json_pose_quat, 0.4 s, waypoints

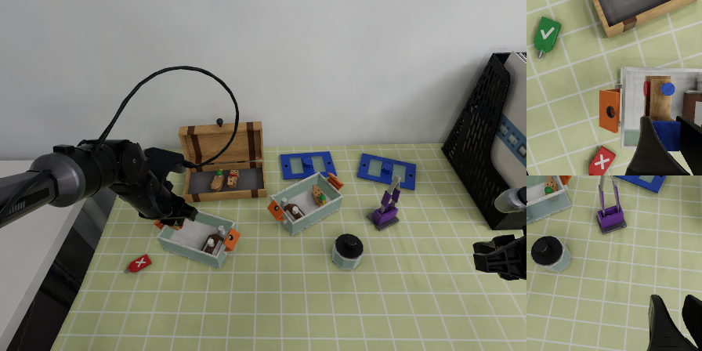R 225 -279 164, 57 5 -82, 9 -100 0, 21. L 345 234 87, 24 -8 -97, -33 -94 0, 22. Camera 13 42 567, 67 2 -74, 0 -100 -3
{"right": {"position": [0.225, -0.279, 0.164], "rotation": [0.014, -0.952, -0.044, -0.301], "gripper": 0.021}, "left": {"position": [0.345, 0.234, 0.087], "rotation": [0.021, 0.977, -0.167, 0.128], "gripper": 0.022}}

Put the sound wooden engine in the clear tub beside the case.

{"right": {"position": [0.225, -0.279, 0.163], "rotation": [0.014, -0.952, -0.044, -0.302]}, "left": {"position": [0.341, 0.235, 0.087], "rotation": [0.021, 0.976, -0.169, 0.135], "gripper": 0.016}}
